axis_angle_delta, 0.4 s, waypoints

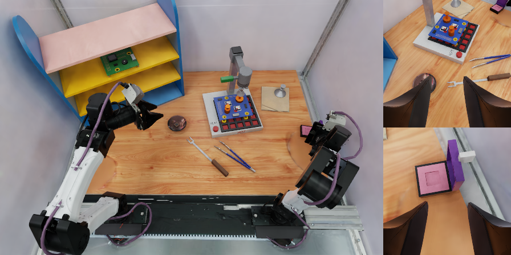R 318 -510 74, 81 -31 -50, -36 -93 -2, 54. L 284 144 318, 57 -80 -18, -82 -58 1, 42. Camera -180 -12 966, 52 4 -85, 2 -100 -4

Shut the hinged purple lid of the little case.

right position: 1.1 -0.6 1.5; rotation: -0.39 -0.84 -0.37 2.9; gripper: 5.4
left position: 0.0 0.0 0.0; rotation: -0.10 0.89 -0.44 0.1; gripper: 4.2
